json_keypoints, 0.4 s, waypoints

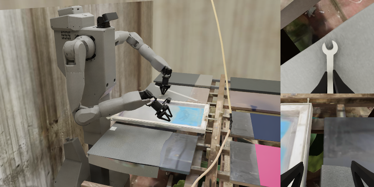R 596 -64 111, 77 5 -64, 6 -100 -1, 70. L 368 580 32, -10 -17 -98, -87 50 0, 8. Camera 980 -1645 873, -33 88 -34, 94 35 0
{"right": {"points": [504.0, -69.6, 187.0, 593.9, -18.8, 111.0, 598.9, -108.9, 110.3]}, "left": {"points": [381.0, 600.5, 149.4, 356.3, 586.7, 31.9, 380.6, 572.7, 31.8]}}

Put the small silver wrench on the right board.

{"right": {"points": [503.4, -217.4, 185.8, 591.7, -166.5, 107.7, 597.4, -257.6, 108.1]}, "left": {"points": [398.9, 466.8, 184.7, 377.5, 454.2, 66.9, 392.5, 441.0, 67.3]}}
